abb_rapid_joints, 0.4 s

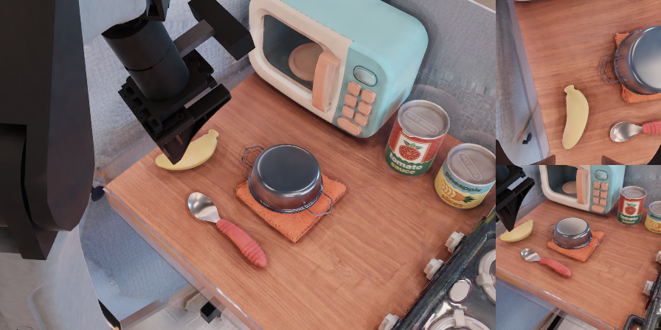R joints 39 101 74 -54 13 50, 258 200 70, 25 -9 -96, -22 -97 3, 53. Camera 33 -156 593, 42 40 -81, 68 -73 0
MoveAbsJ [38.7,101.2,73.9,-53.9,13.1,50.3], vmax, fine, tool0;
g_MoveTo 52.8;

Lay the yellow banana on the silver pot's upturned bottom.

MoveAbsJ [39.2,99.0,72.9,-52.1,15.3,49.1], vmax, fine, tool0;
g_MoveTo 53.7;
